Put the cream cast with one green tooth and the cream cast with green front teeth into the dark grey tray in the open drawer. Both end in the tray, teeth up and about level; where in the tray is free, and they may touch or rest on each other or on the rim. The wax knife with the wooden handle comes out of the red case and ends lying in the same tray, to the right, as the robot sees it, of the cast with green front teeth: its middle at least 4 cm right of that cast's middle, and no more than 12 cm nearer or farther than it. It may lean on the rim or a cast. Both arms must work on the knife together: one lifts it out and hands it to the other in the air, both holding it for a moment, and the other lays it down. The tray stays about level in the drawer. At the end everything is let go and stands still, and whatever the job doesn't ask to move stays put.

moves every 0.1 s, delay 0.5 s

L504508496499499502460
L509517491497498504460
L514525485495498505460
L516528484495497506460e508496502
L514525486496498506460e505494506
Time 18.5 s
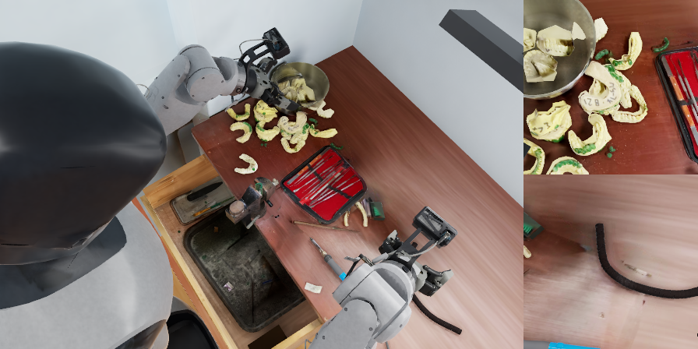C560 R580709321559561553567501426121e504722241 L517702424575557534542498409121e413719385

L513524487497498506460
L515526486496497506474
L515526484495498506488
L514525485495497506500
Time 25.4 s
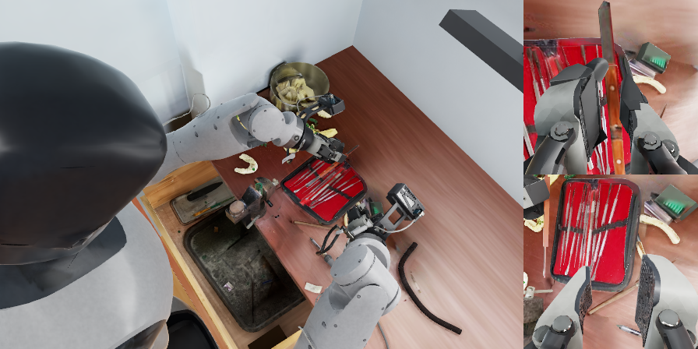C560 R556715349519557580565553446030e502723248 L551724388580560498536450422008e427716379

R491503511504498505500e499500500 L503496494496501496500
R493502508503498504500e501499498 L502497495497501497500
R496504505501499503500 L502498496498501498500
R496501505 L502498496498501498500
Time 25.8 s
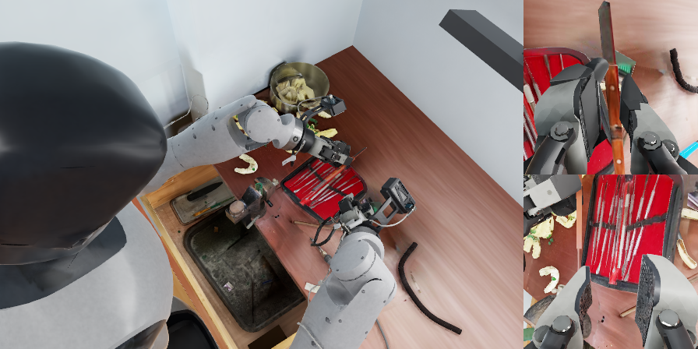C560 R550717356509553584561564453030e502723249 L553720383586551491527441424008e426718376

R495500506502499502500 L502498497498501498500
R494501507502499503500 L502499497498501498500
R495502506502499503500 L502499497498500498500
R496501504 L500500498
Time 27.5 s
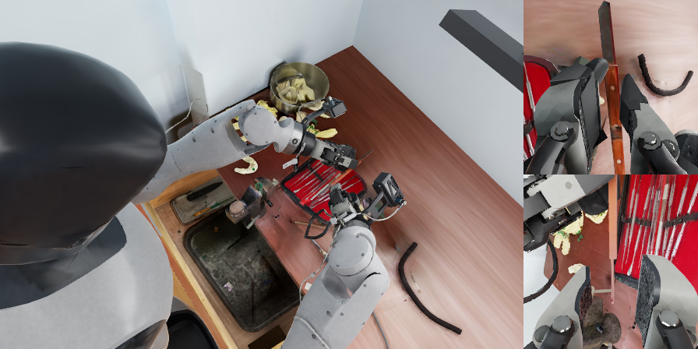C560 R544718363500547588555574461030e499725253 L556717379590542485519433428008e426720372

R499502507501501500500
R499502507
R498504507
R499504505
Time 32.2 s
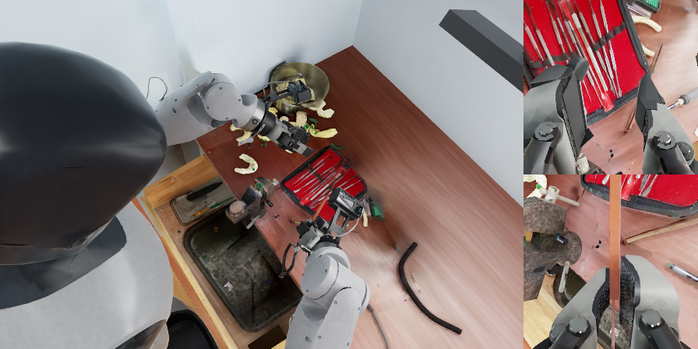C560 R526728346492565576580550466006e502722233 L527715388576564489527453416029e411716389

R482510485494493494500e510484484 L484500508505501505500e486475524
R476514483492490491500e512481483 L478502512507502508500
R483510485494492493500 L484501509505502506500
R482510487494493493500 L484502507505502505500e488480515
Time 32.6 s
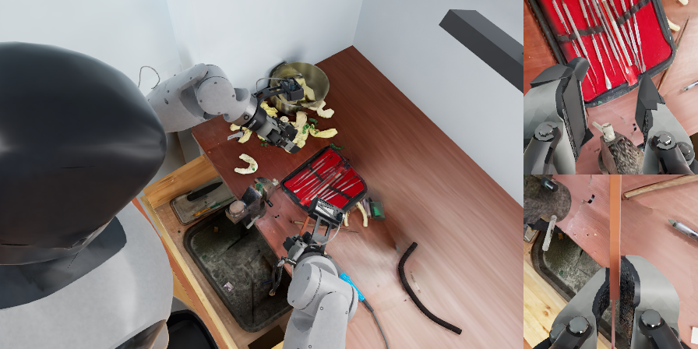C560 R519732338491573568588538471006e506717225 L519717392569572492528463412029e406711397

R477513484492491491500 L478505508507503507500e483474518
R479510488494492494500e510486494 L483503509506502505500
R481510489495492494500e512484495 L484508507505503505540
R479514485493491491500 L479514507507504506540
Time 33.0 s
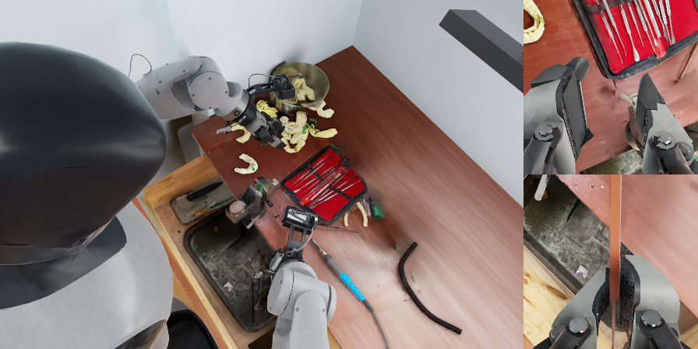C560 R511736331491579560594526479006e509712219 L512717395562578495529472409029e401703404

R481511488494493494500 L483512505505503505531e485480510
R482515491495494495500 L486515502504503504512e485479510
R482522491495493493500e506494502 L486518505506504503500
R477525490495492495500e507493503 L485520502505504503500
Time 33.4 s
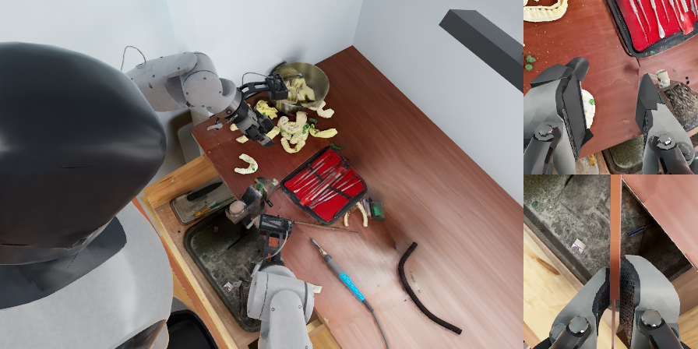C560 R502741326493585552598516488006e511709218 L505719398556583499527481406036e396696409

R488528493496495496500 L487520501504503503500
R493533497498498498500 L488521500504504503500
R493537499498498499500 L488521500503504502500e489493502
R493538499 L490518500503504502500e491492502
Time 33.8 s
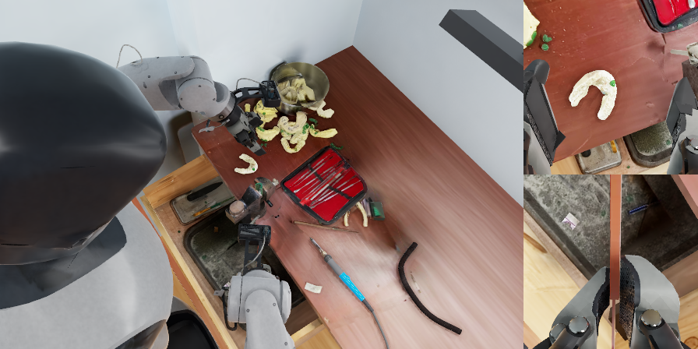C560 R495747322497590544600505497006e512707218 L499725399551586503523489403072e390690412

R495537501e496505501 L491515501503503502500
R497537501e495506501 L494512500502502501500
R499535500 L495508500
R497530500 L498503500
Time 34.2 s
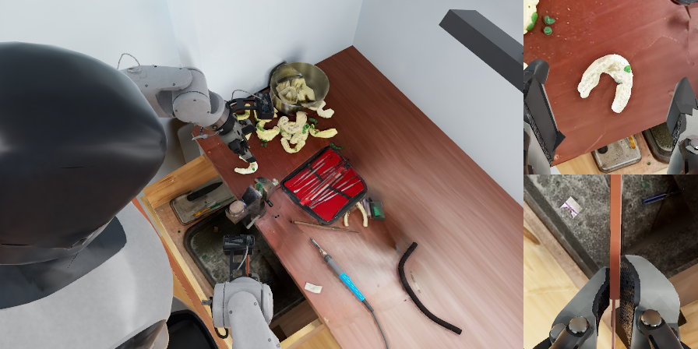C560 R491759320500591540600499503006e512707218 L494733400548588505518496402072e386689412

R497525500
R498519501
R498515500
R498512500
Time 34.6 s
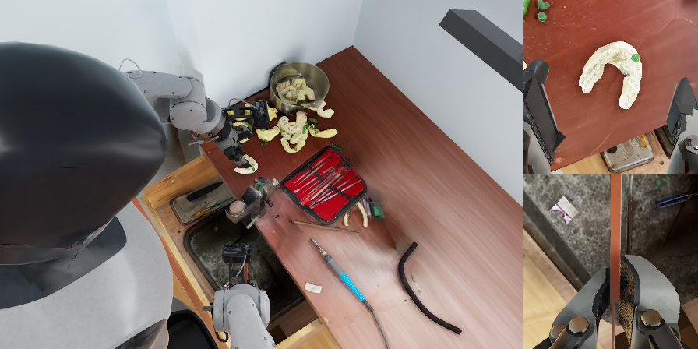C560 R490774320499592540600499504006e510710219 L491739400546588506515499401072e383687412

R498511500
R499509500
R499508500
R499508501
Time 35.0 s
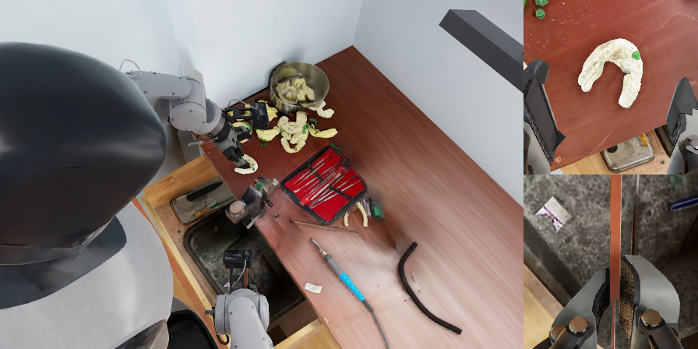C560 R489783320499592539600499504006e508712219 L490739400546589506514499401072e383687412

R499508501
R499506500
R499503500500500500516 Le500495502
R499501500500500500516 Le500495502
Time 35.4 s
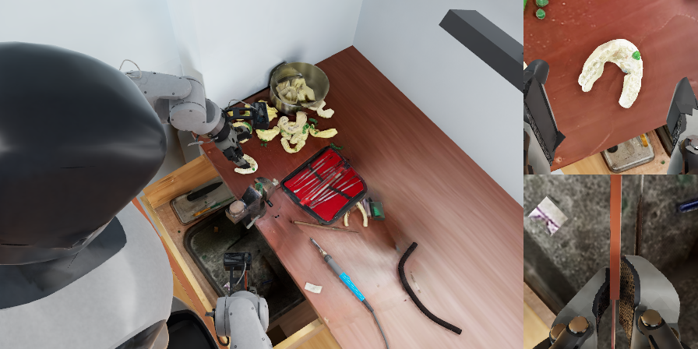C560 R489787320499592539600499504006e507713220 L490739400546589506514499401072e383687412

R499501500500500500511
hold
hold
hold
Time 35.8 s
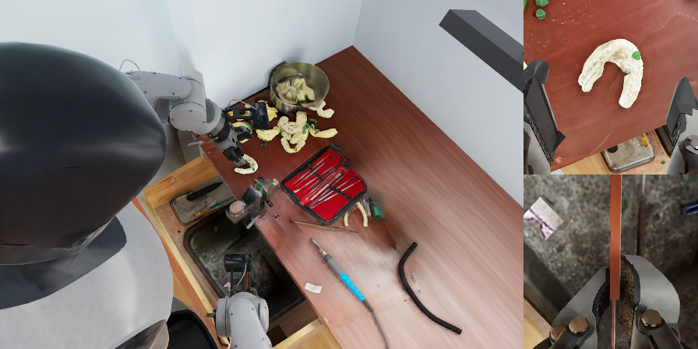C560 R489789320499592539600499504008e507714220 L490739400546589506514499401072e383687412

hold
hold
hold
hold
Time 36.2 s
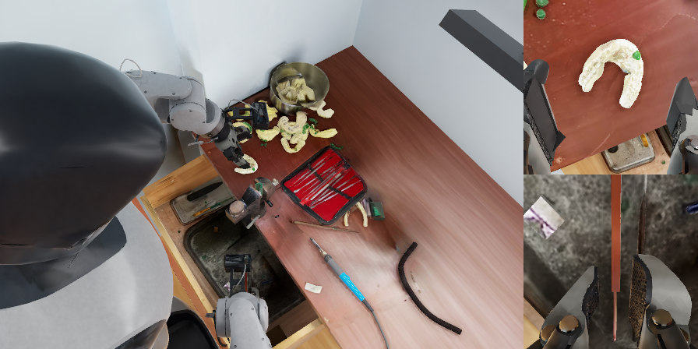C560 R489789320499592539600499504020e507714220 L490739400546589506514499401072e383686412

hold
R500489500 L503509502
R500478500 L506518504501499500500
R503468500 L504522503
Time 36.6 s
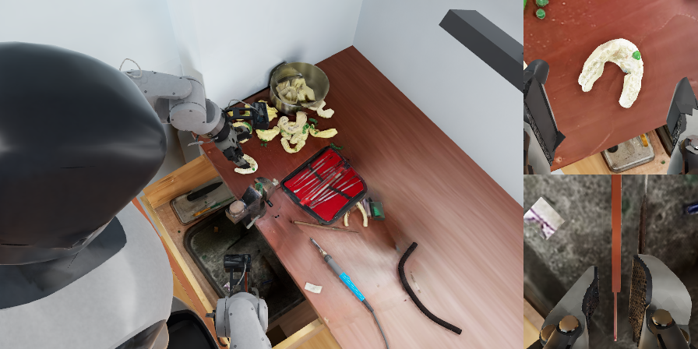C560 R489790320499592539600499504020e507714220 L490739400546589506514499401072e383686412

R505463499 L502520501
R504473500 L500513501
R505473499 L499513500
R504468495 L500515500
R506472497 L499513499
R506472497 L499507499
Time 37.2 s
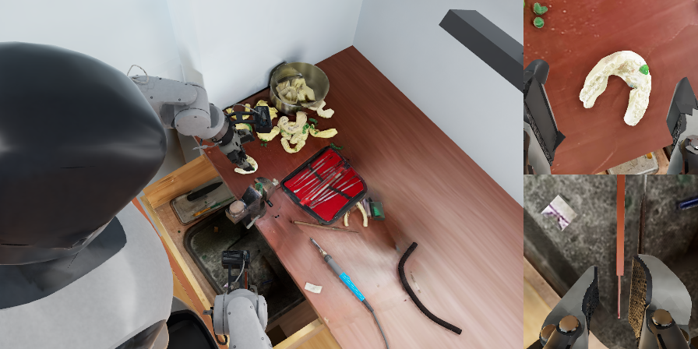C560 R488781320499592539600500504020e508712219 L493745401546588507515500401072e384688412

R505467495 L499504500
R505473498 L499504500
R508473497 L499503500500500500494
R510468493501500500500 L500502500500500500494
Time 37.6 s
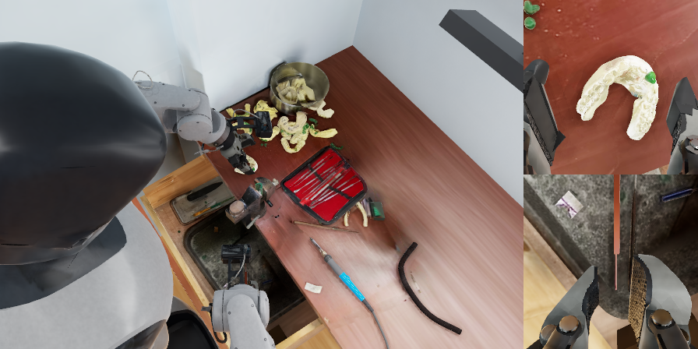C560 R489770319499592539600500504020e511709218 L493750401546588507515500401072e385690411

R510473496e510481493 L499501500500500500488
R515477494502500499500e509478489 L499501500500500500488
R521474492502500499500 L499501500500500501488
R520478493 L500500500500500500488
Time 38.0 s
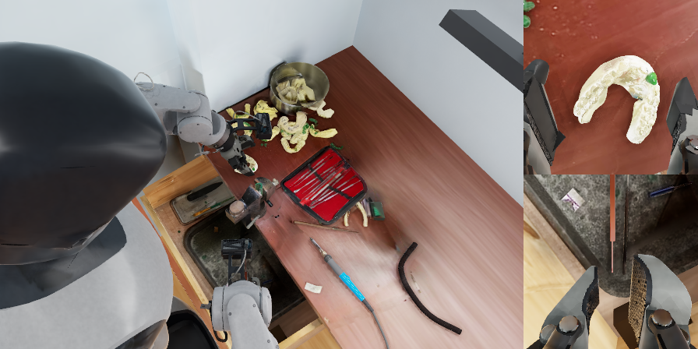C560 R490759318498592539600500504020e513706217 L493751401546588507515500401072e385690411

R523481493503501498500 L500500500500500500488
R527481490504500499500 L500500500500500500494
R525486491 L500500501500500500494
R526487490502501499500 L500500500500500500494
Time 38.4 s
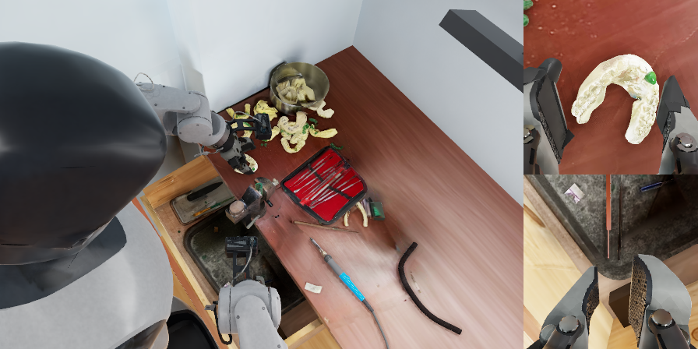C560 R494749315497591541600502504020e516699214 L492752401546588507515500401058e384691411

R528484490503500500500e495475479 L500500500500500500504
R528487490502502499500e496478483
R524488491502502499500 L500495500
R520489493503500499500 L500490500
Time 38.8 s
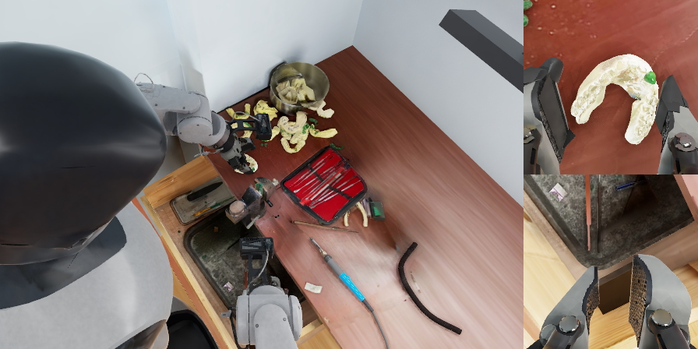C560 R502741313498589545600501504020e516692206 L492752401546588507515500401057e384691411

R521490493 L501488500
R516492493501501499500 L502489501
R511493496 L501493500
R509495497 L501492500
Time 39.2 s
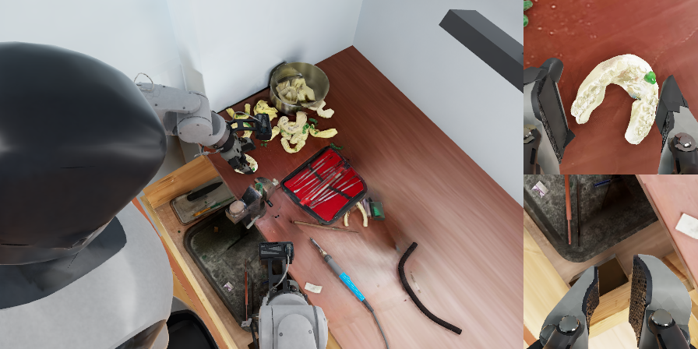C560 R511736310497588548600501504020e514684200 L492751401546588507515500401057e384690411

R508495497501500500500 L501492500
R509495497 L502491500
R509495496 L501491500
R508495497501500500500 L501491500
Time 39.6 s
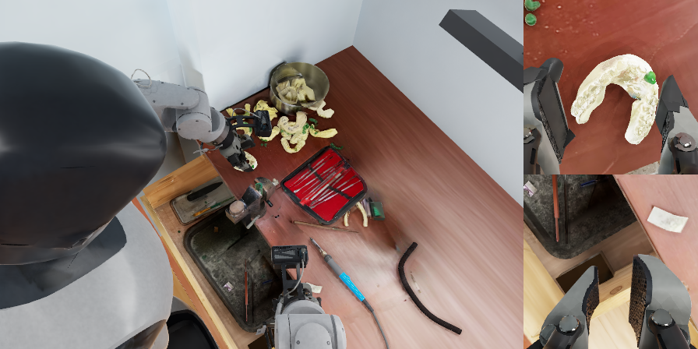C560 R517733308498586550600500504020e512680197 L492748401546589507515500401057e384689411

R508495497 L501491500
R506496498 L501494500
R503497499 L501497500
R501499499
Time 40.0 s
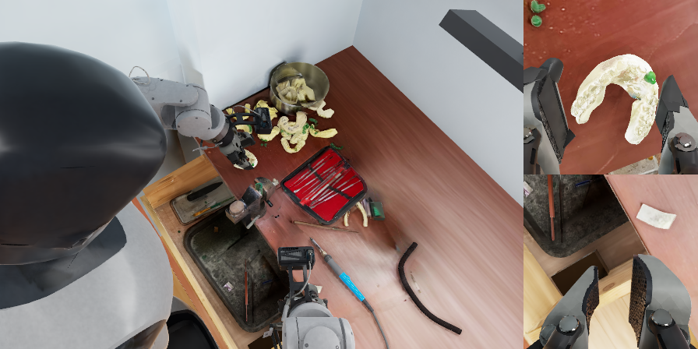C560 R520731307497586551600501504020e512679196 L492746401546589507515500401057e385689412

R501499499
R501499499
hold
hold
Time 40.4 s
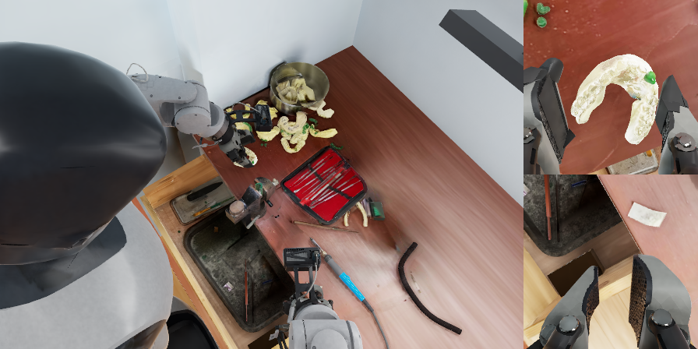C560 R522730306497585552600501504020e511678195 L492743401546588507515500401057e384688412

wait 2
L495500496500504500500
L489500492500508500500
L481502487500513501500
L477503483500517501500
L474503482500518500500
L473504482500518500500
L472504482500518501500
L472503482500518501500
